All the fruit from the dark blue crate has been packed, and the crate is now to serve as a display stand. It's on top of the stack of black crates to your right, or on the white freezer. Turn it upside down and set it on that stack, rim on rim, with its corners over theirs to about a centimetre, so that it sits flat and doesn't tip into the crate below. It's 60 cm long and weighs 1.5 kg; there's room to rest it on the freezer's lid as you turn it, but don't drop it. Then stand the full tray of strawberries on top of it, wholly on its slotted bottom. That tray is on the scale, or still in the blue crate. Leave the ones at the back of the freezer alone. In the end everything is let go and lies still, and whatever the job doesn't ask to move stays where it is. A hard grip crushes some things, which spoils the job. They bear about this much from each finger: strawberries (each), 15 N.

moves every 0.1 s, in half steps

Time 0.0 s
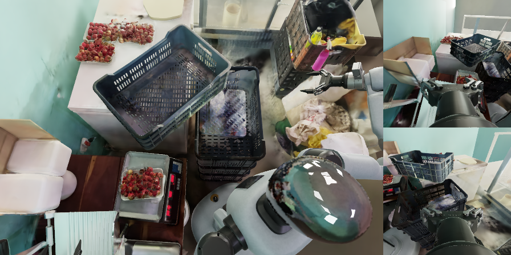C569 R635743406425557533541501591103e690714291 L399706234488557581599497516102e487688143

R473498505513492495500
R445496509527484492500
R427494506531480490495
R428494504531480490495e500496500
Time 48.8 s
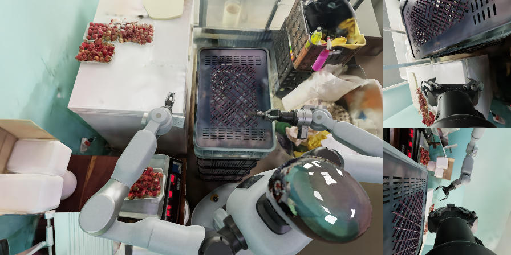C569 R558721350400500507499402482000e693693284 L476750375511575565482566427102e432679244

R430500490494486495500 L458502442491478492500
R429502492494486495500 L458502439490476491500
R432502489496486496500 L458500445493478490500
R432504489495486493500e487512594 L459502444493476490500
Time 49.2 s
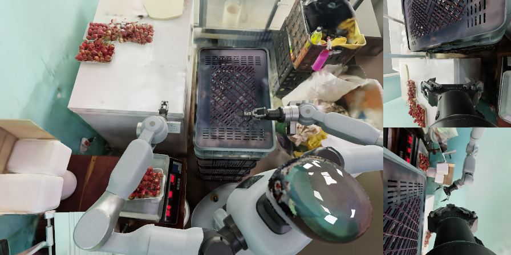C569 R544721349400504498496401486000e692694303 L471751363507579561497562421102e431680235

R429508489494488492500e480510598 L459504441491474489500
R433506490495488493500 L462502444493478490500
R436510487495488493500 L461502442493478493500
R432512489494490492500 L461504439491476492500
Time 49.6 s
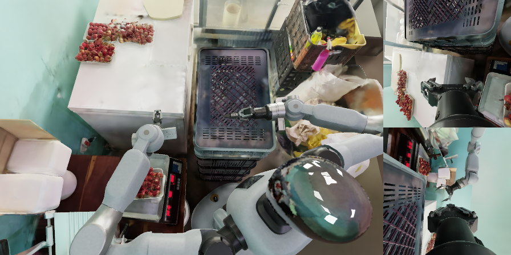C569 R530723347401509490492401490000e687694322 L466753352505582557513556418102e430681226

R434510486494490492500 L465504443493476490500
R436512484495490490500 L464502442494476492500
R431512486494490489500 L465502438493474490500
R434510486495490490500 L466504442493476490500
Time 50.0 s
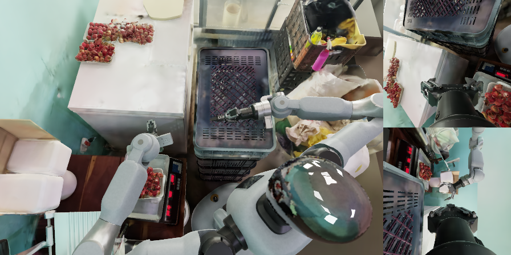C569 R517725344403515483485401494000e676691340 L461754340502585553530550419102e430683216

R434512486497492489500 L467504445494476492495
R433514484495492487500 L466504439494474492495
R437512483497492489500 L469504442494476492500
R436514484497494489500 L469504442494476492500
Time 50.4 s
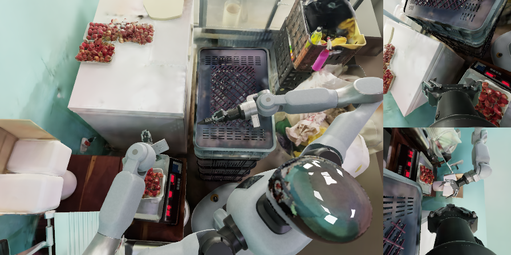C569 R504728340405523478477403497000e663688355 L457755329500587550545545423098e432682206

R431516483495494487500 L468504440494474492500
R436516481495492487500 L466506442494474492500e525410455
R437518483495494487500 L465508438493472493500e532406456
R434522483495496487500 L465510435493472493500
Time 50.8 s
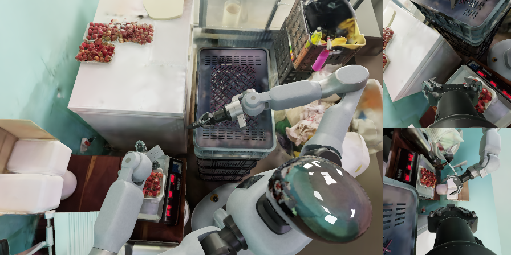C569 R491732336409531473468405500000e647684366 L454757318498589546561538430098e437669198

R438520481495496487500 L471510440494476495500
R440526483495496485500 L475510442495476493500
R438530481495498485500 L478510441494474492500
R441528481495498487500 L478510444495476493500e531452472
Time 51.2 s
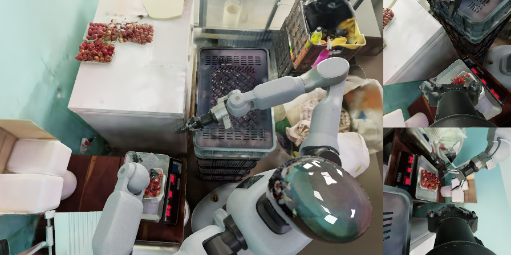C569 R479737332413539470458409502000e630682373 L450759307496590543573532440098e443659191

R444532478495498487500 L478510444494476495500
R441536478495498485500 L482512443494474492500
R444536478494498486500 L484510447495476493500e531466475
R445538480494500486500 L482512446495476493500e533464479
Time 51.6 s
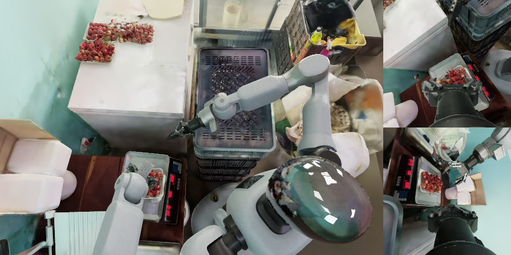C569 R468745327418546467449414506000e614682376 L448761296494592539584526452098e449652186

R448544480495500485500 L485516443495474493500
R450540478495500487500 L488516448494476495500
R451542479494502486500 L494520451495476493500e527468492
R451550477492502485500 L489522449495476493500e530460497
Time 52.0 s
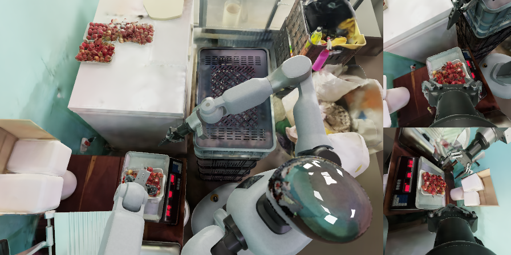C569 R459754323423553465440420509000e599684376 L447765286492593535592521466098e454647183

R452546478495502487500 L491522451495476493500
R455548481495502487500 L492524455497476492500
R455550478494502486500e426504486 L497530456495476490500e517470511
R457548479494504489500e429502483 L497532459497478492500e515458525
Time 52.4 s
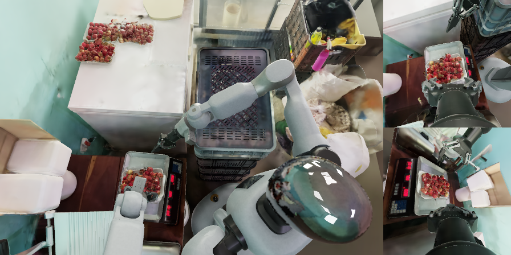C569 R450763317428559463433427513000e584687374 L446770278492595532597515481098e457642183

R457550479497504489500 L494538462497478492500
R458552481495504487500 L500544465498476487500
R462550479495504487500 L499542472500478489500e494486527
R476532491497504492500 L494524483500486494500e502466542
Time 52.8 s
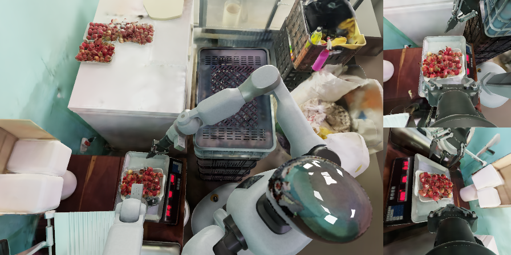C569 R443772313432564463428433517000e573690370 L447777272494595530600507495098e458639186

R478524491497502494500 L491522481497490497500
R478524491497502494500 L494526486500490494500
R480524487497502494500e467504486 L495528487500488494500e490496526
R484520491e473500486 L493522490500490494500e493488531
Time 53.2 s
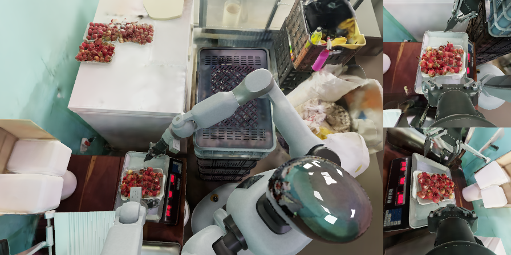C569 R440776311434565463426436519000e568691368 L448781270495595530600504501098e457637191

R487516496500502497500 L491516489500494497500
R489514498 L491512495500494497500
R490512496500502497500 L494512495500494497500
R491512495 L493512496e495498514
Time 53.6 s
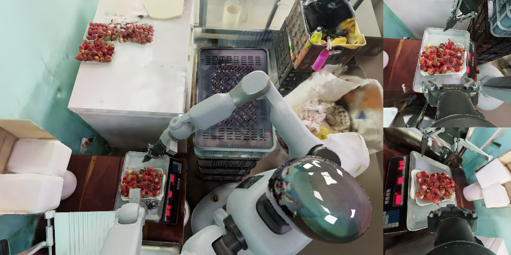C569 R437779310435567464425437520000e564692366 L448784269497595530600502505098e456636193

R491510495498502496500 L491510495500494497500e497494519
R493512496 L491510492499494499500
R494508497 L491508498
R496504499 L494506497
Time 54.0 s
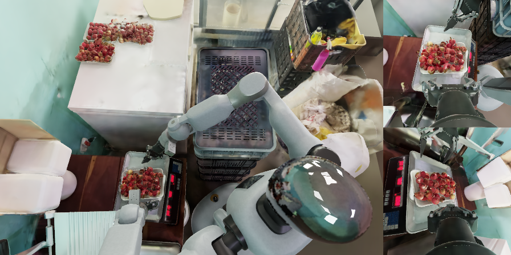C569 R437781310436567464424438520000e563693365 L447786268496596529600502507098e455636195

L496502499
L494502500
L494502500
L494502500
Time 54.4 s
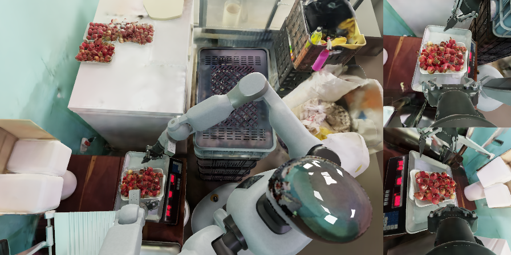C569 R436781310436568464424439520000e563693365 L447786268496596529600502507098e455636195

L494500500
hold
hold
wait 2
R499518499507488504500 L496524502
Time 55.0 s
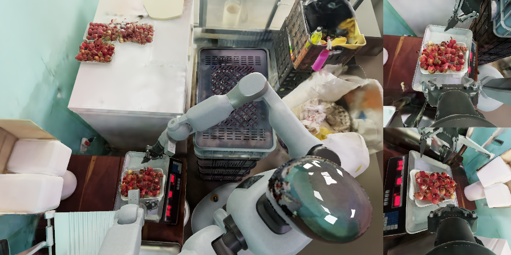C569 R436781309436567463424438519000e562693365 L446787268496596529600502507098e454638195

R497536497513478509500 L493548502
R500552500514476508500 L489558500
R500554500514478505500 L483554504500498500500
R497550500513482507500 L478546504
